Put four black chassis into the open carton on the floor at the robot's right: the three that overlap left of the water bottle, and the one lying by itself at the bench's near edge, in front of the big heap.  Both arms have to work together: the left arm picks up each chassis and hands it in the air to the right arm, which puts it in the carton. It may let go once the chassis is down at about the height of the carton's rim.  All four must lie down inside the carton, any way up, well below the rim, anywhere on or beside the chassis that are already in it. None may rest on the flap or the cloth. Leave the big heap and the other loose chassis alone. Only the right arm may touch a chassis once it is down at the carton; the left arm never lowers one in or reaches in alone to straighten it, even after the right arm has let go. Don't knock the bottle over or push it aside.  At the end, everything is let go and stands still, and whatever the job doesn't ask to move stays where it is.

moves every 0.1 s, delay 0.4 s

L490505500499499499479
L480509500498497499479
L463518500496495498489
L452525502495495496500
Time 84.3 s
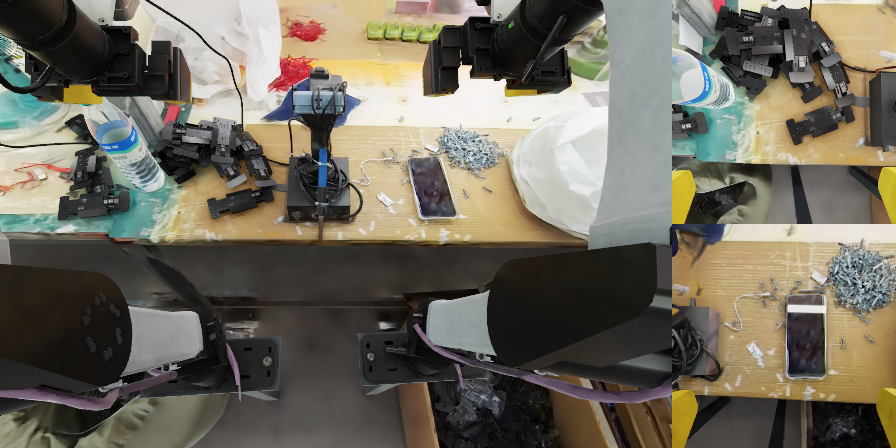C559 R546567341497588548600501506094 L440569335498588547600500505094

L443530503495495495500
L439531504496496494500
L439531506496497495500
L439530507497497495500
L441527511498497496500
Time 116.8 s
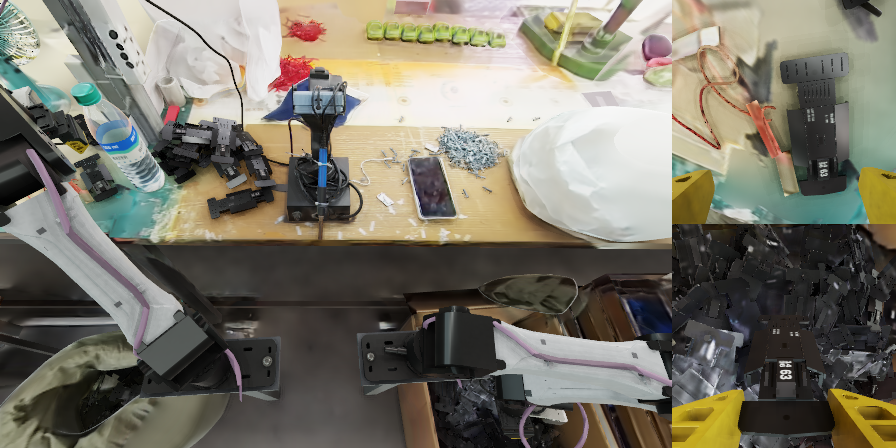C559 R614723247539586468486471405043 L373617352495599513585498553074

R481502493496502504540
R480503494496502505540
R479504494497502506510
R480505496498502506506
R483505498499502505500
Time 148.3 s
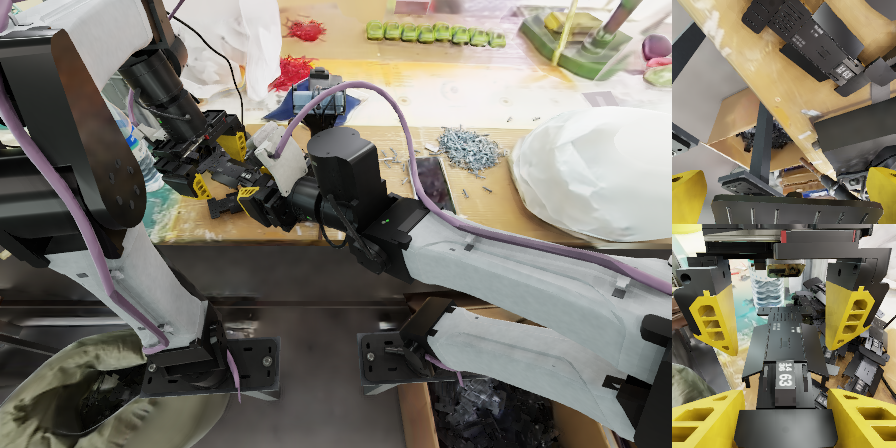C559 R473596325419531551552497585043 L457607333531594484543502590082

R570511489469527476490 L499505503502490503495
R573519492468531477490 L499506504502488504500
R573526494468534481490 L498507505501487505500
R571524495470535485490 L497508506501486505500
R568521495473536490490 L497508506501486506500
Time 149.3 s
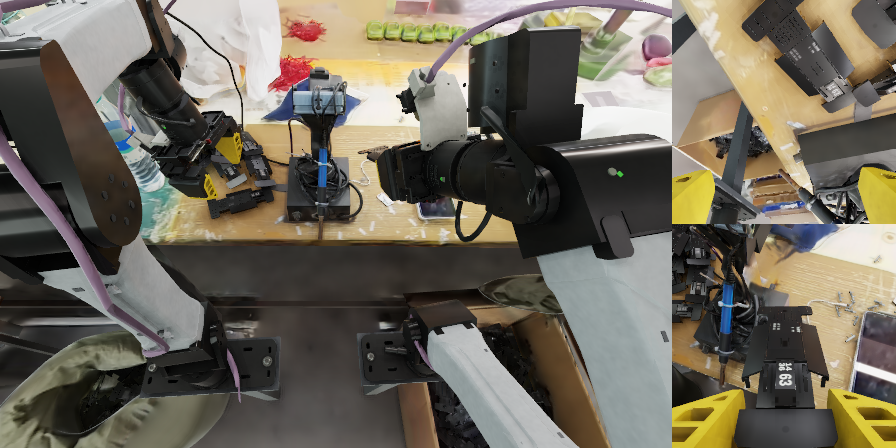C559 R527582322478570568595500530043 L456609335528596492527500596074

R562519474483537504490 L496508506500486507500
R561520470485536505490 L495508506500486507500
R562525464486536507490 L496509505500486507500
R561527461487535508490 L495509504500486507500
R557536459488533508490 L496508505500486507500
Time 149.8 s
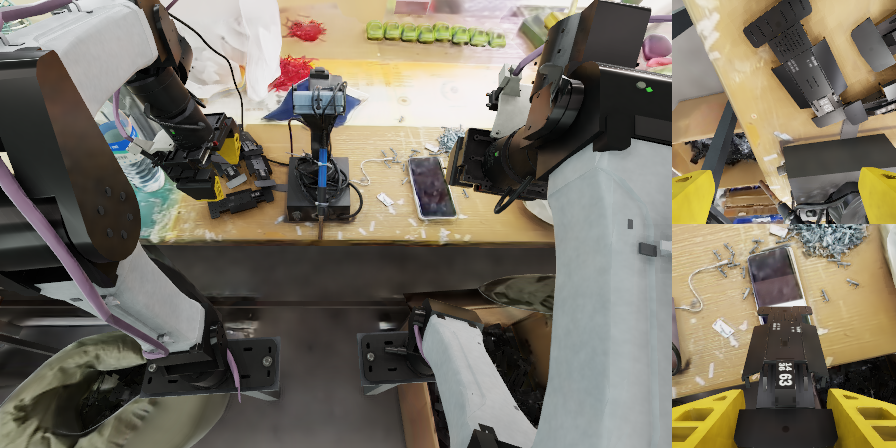C559 R554587321512584553597501476043 L456610336524597497513500599074

R553543458489531508490 L495508505500486507500
R547554457491528507490 L495508505500486507500
R543560457491527507490 L495508504500486507500
R538565457493524505490 L495507505500486508500
R536566458494522503490 L496507505500486508500
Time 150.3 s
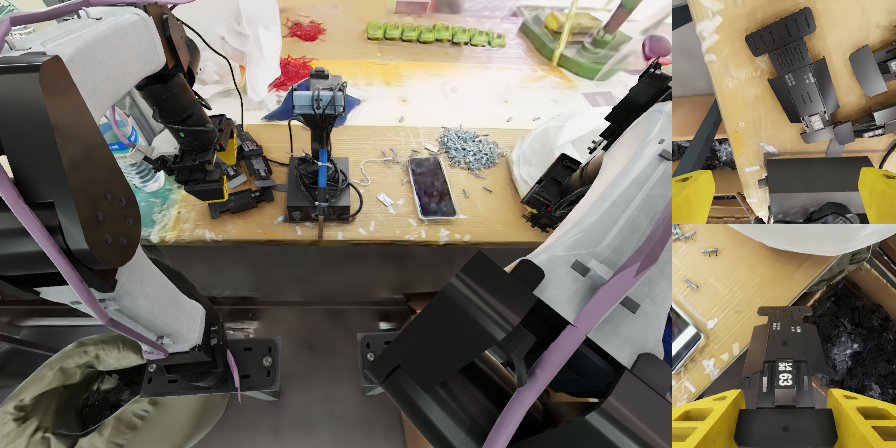C559 R583597309526593527570501428043 L456612337518598500498500600074

R532569459495521502490 L495508504500486508500
R530570460495519501490 L495509504499486507500
R526572462495518499490 L494509503499486507500
R524574463495518497490 L495508504499486507500
R521575466494517495490 L495510504498487507500
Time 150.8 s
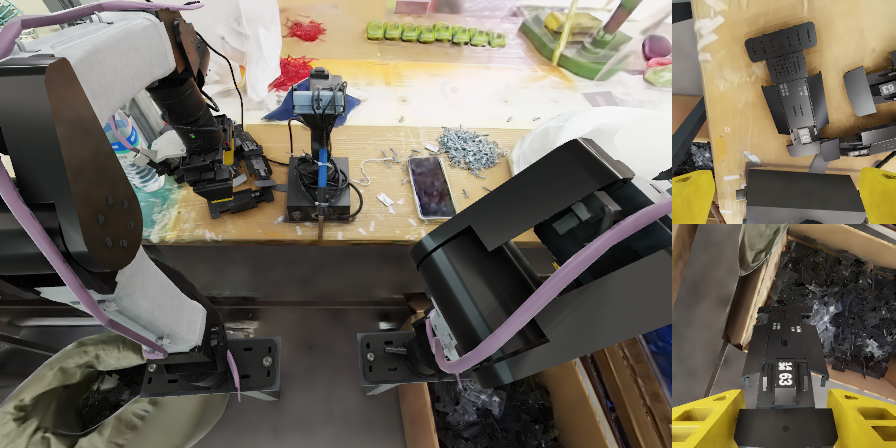C559 R600621291523597507539498408043 L456614339511599502483500599074

R520576467494516493490 L495511503497487507500
R517576469493515491490 L495510502497490506500
R515576470492514489490 L496510502497493505500
R513576473491513487490 L496510502497496504500
R512575474490512486490 L497509502497497503500
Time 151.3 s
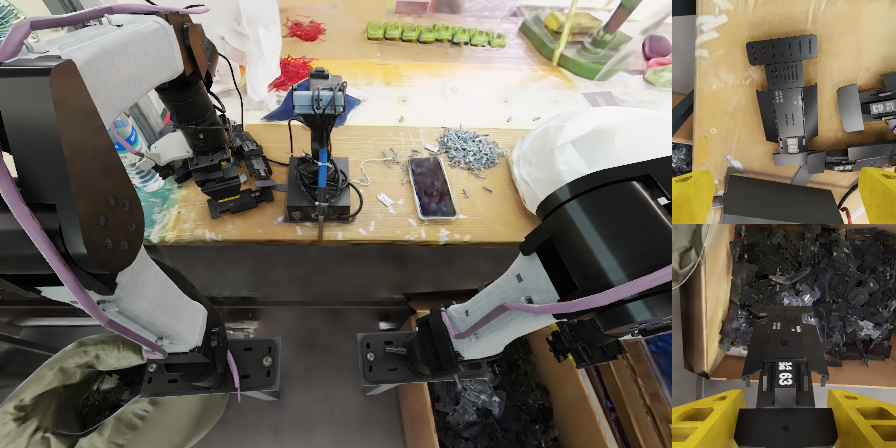C559 R609652277520598495516492402043 L455615340505600504469498595074

R509574475489511484490 L497509502498498503500
R509572476488510483490 L497508502498498503500
R512569477487509482490 L498507501
R512567478487509482490 L498505500
R509556481488508484490 L499503499
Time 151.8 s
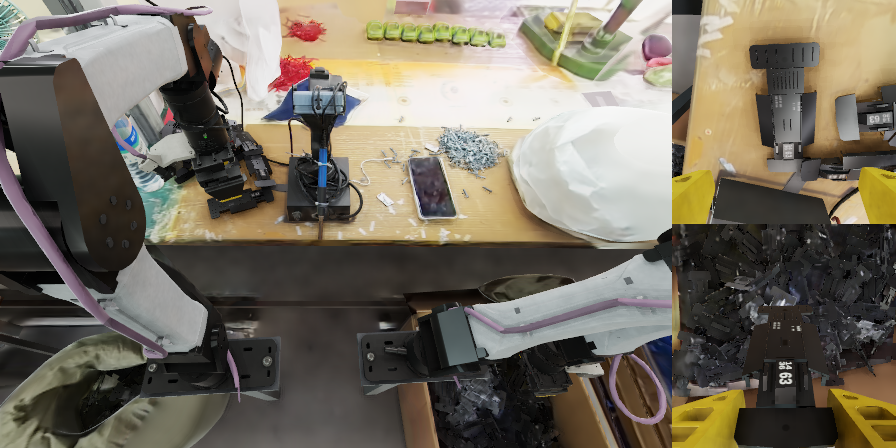C559 R610687268524596482501482402043 L455615340502600503464498593074

R503547482489507487490 L499502499
R499534485490506491490 L500502498
R494528487491505494490
R490515489493503498490
R487506491495503501490
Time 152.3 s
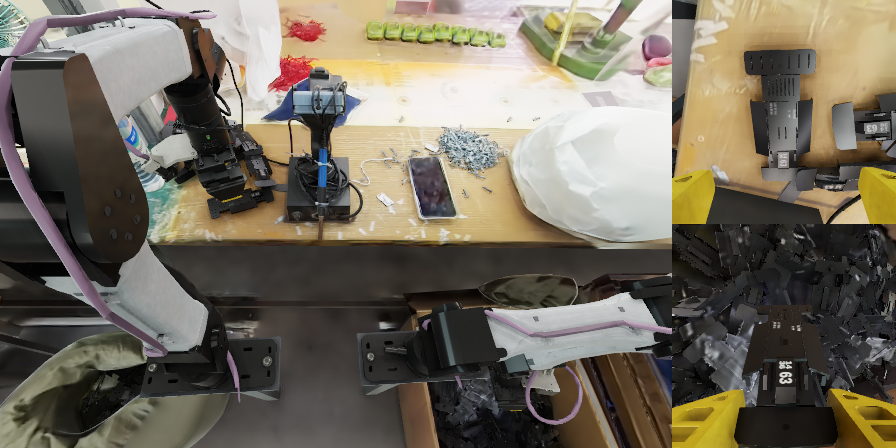C559 R612720261537587467487470405043 L454617341500600502462498593074

R485501493496502503540
R486500494497502504540
R485501494497502504540
R484502495497501505510
R484502495498501505505
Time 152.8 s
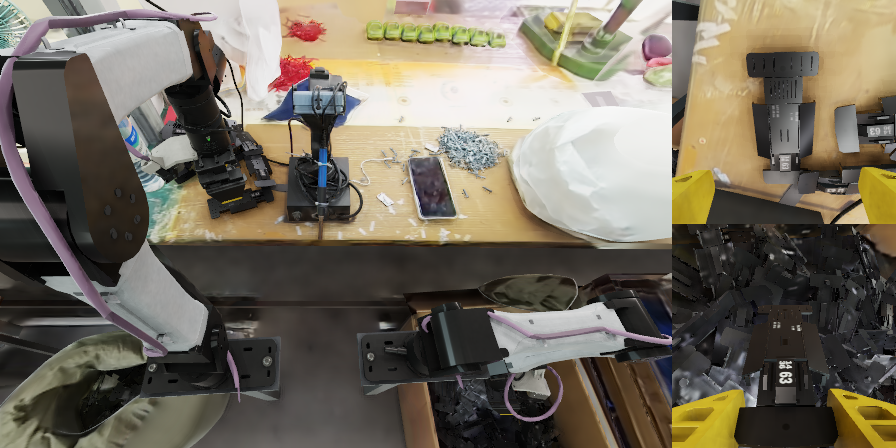C559 R615728258544581461481466408045 L454617340500600502462498593074

R486502497499501504500
R490503498499500503500
R494503499
R496502499
R497502500
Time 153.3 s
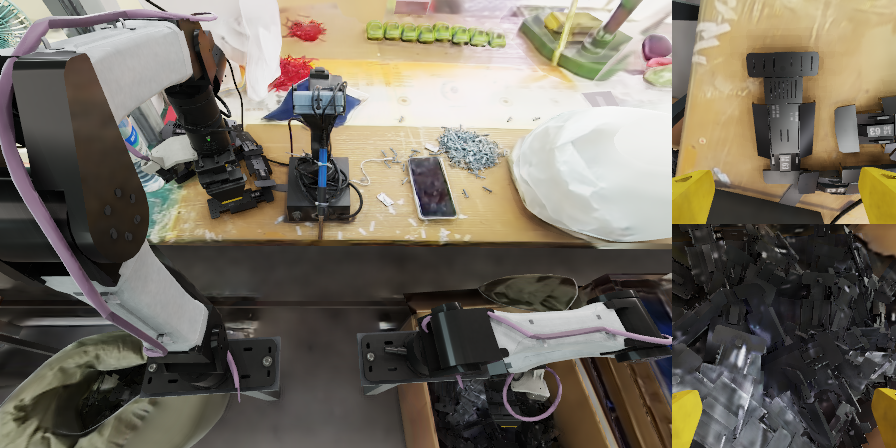C559 R613728257543580459480464409089 L454617340500600502462498593074

hold
hold
hold
hold
hold
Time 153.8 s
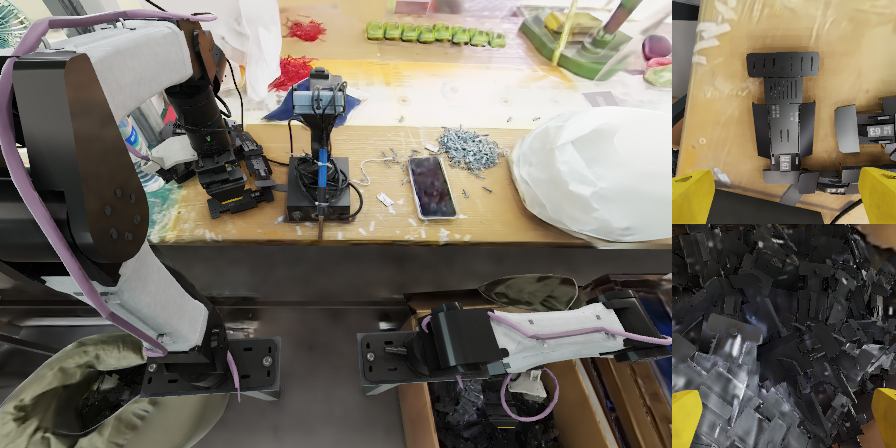C559 R612728257542581458481463409089 L454617340500600502462498593074

hold
hold
hold
hold
hold
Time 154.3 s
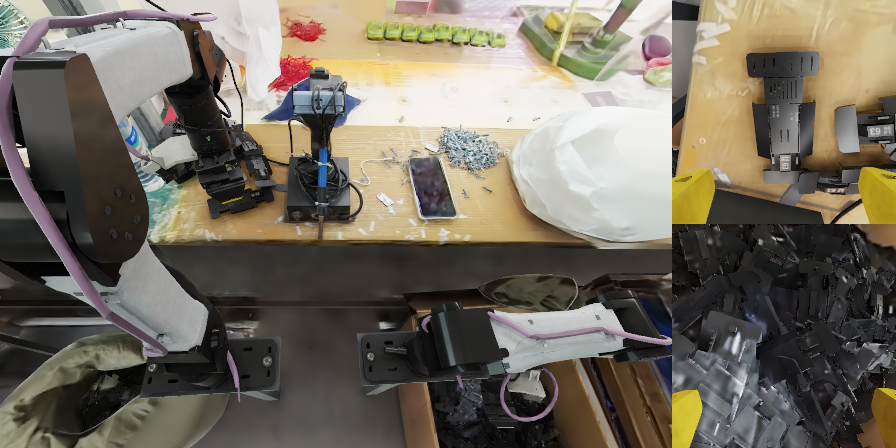C559 R611728257541581458481463409089 L454617340500600502462498593074

hold
hold
hold
hold
R501487502502500501500 L500510500499501500495
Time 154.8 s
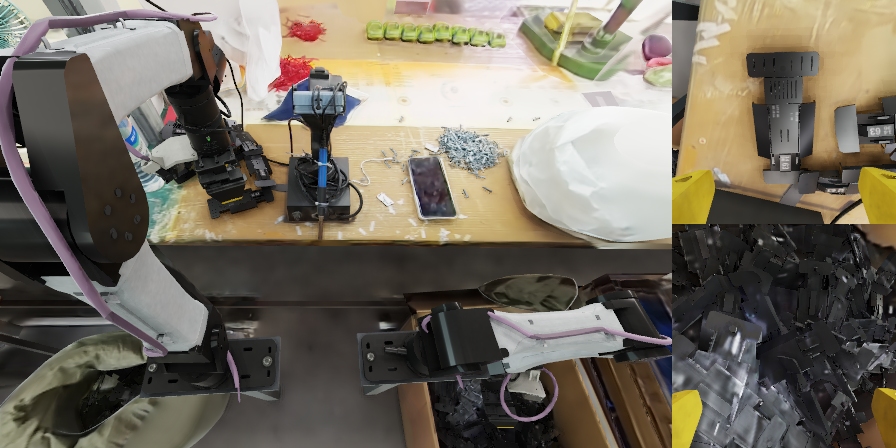C559 R611728257541581458481463409089 L454617340500600502462498593074

R502474505504499503500 L501521499499501500495
R505449510507497505500 L501531500
R518429516511495503500 L501536503500501501500
R525416520514494503500 L500532507
R521414521515494505500 L500527509503500501500
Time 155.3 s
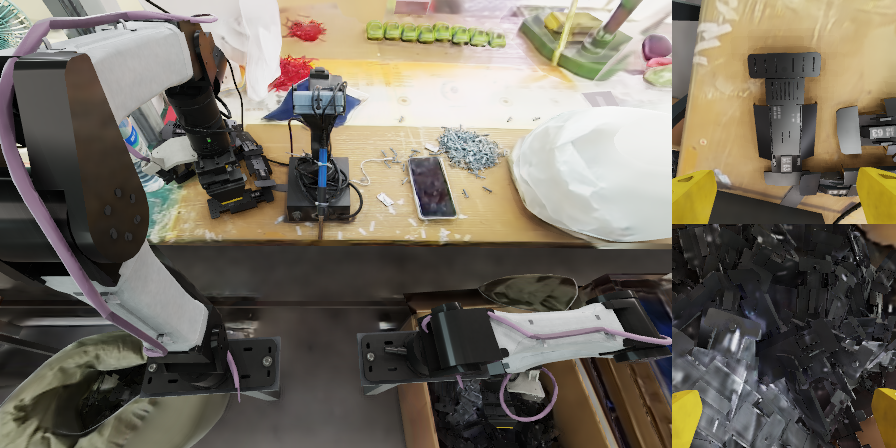C559 R609728257539582458482462409089 L454619340500600501462499593071

R509417521515493509500 L499519510503500501500
R498421522514491513500 L498515510503500501500
R486425524513489516500 L498509508503500501500
R480426525512488517500 L498506505
R471428528511486518500 L498503504
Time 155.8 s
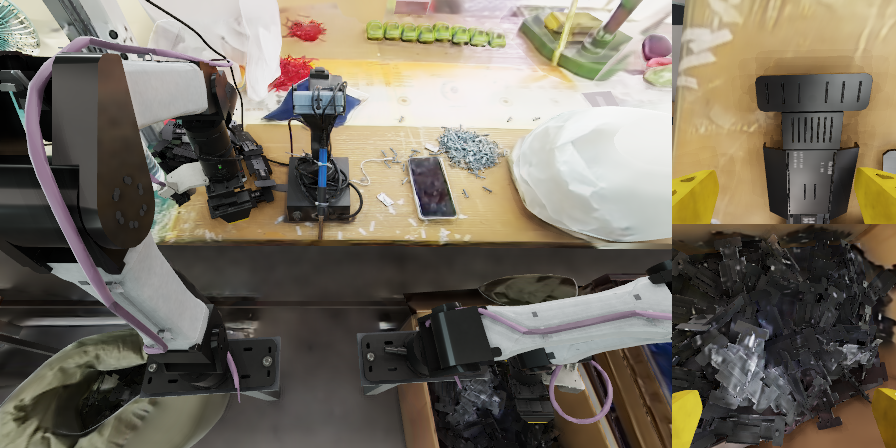C559 R615697262538587469488471405089 L455631337500600497463503593070

R466429531511485518500 L498501504
R464429535510483516500 L498501503
R464426538509482514500 L498501502
R461426540508481512500 L498501502500500501460
R458427541507480510500 L498501501500500501460
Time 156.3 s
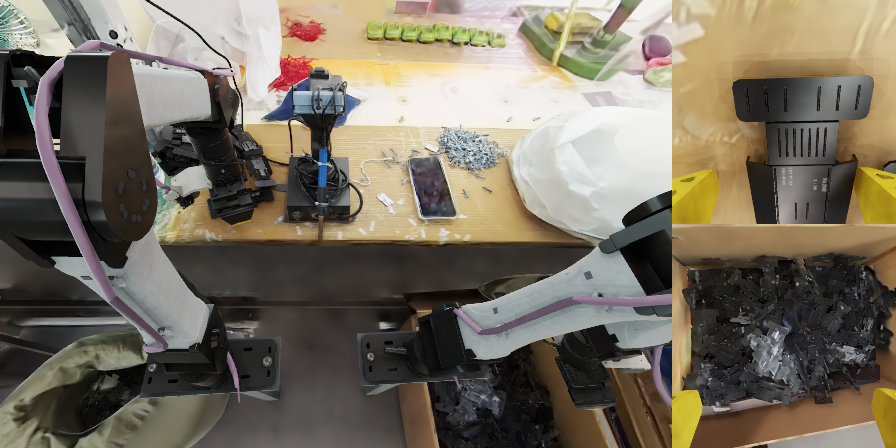C559 R617663269534593484502483402089 L455634339500600499463501593070

R454429541506479508500 L498501501500500501460
R451430541506478507500 L498501501500500501460
R448432541506476505500 L499501501500500501460
R446433541506475503500 L499501501500500501460
R439438540507472502500 L501500496
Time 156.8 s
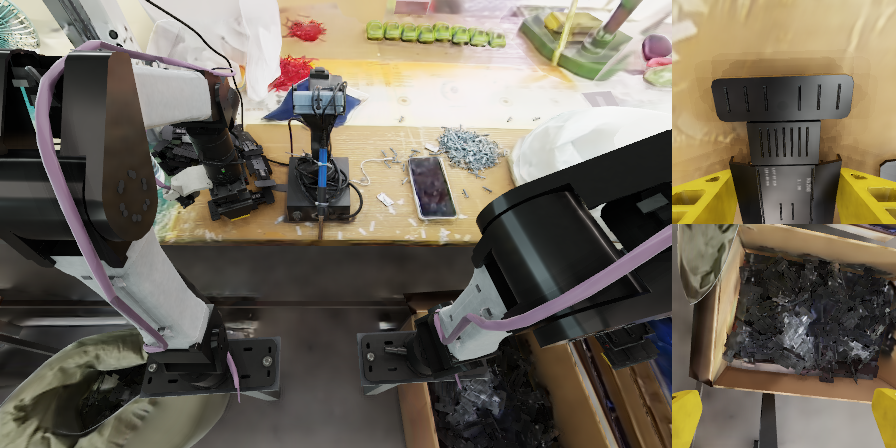C559 R609633284530595499526491404089 L455634339500600500463500593048

R435441538508469501500 L503499491
R429449536509466499500 L505498486
R425454534510464498500 L507497480
R422464530511462498500 L508488478499501499490
R424469526512463498500 L507480479499502498490
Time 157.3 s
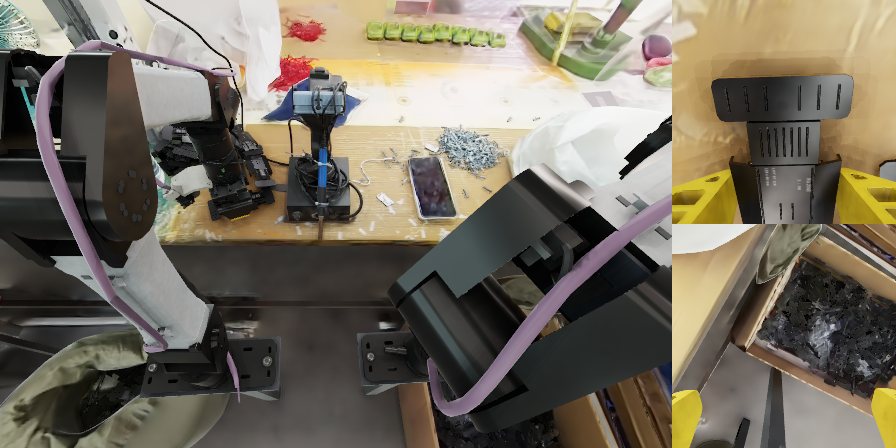C559 R593607302529595515558495419089 L454634339499600500463500593048

R427475520514464499500 L502468486500511494490
R430476516515464499500 L499460491502519491490
R433478511517465501500 L499458495502527487490
R434482507517465503500 L500458497503531484490
R436487502518465505500 L505461495502534483490
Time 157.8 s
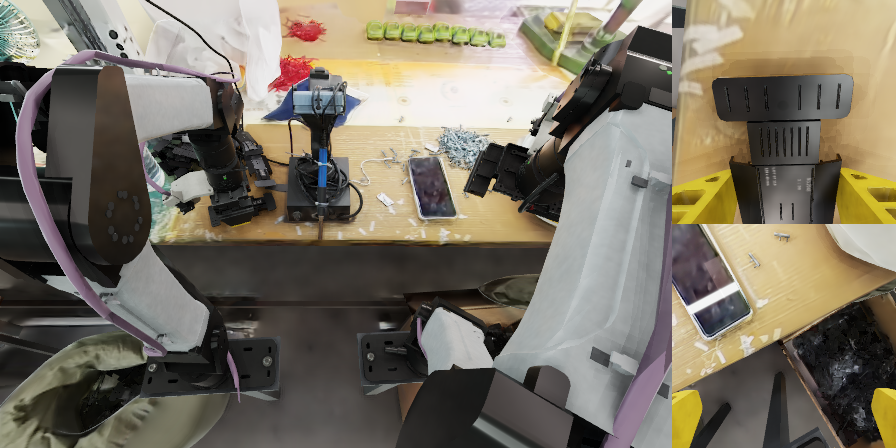C559 R564593317519591538592497461089 L456633335498600500466500594048

R436490498518464506500 L509461493501536482490
R436491495519463508500 L512461493499537481490
R436490495519462510500 L513462493497537481490
R434491498520462512500 L513467491495534482490
R432493500520461515500 L512469488494531482490
